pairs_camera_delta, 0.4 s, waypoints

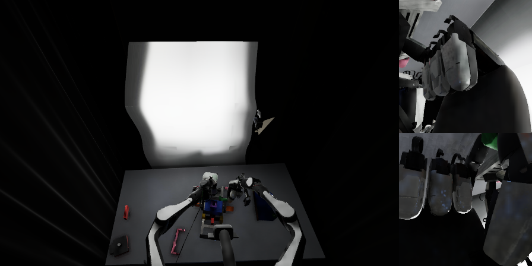R 184 421 1202, -72 69 5, 1 8 -100, 13, tips 31 94 73, 33 54 78, 25 75 10, 40 75 -2, 55 74 -17. L 103 372 1250, 71 59 39, 9 -62 78, 7, tips 36 -90 66, 34 -55 68, 16 -73 11, 31 -72 -3, 44 -72 -18. Camera 1193, -2 -71 -71

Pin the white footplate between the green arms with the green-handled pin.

R: position x=+2 y=+0 z=-1 rotation rx=-0.2 ry=-0.1 rz=-0.4 grip=+16 thumb thumb_x=-1 thumb_y=+5 thumb_z=+1 index index_x=+0 index_y=-3 index_z=+1 | L: position x=+1 y=+0 z=+0 rotation rx=-0.3 ry=+0.6 rz=-0.5 grip=-7 thumb thumb_x=+0 thumb_y=+0 thumb_z=+0 index index_x=+0 index_y=+1 index_z=+0
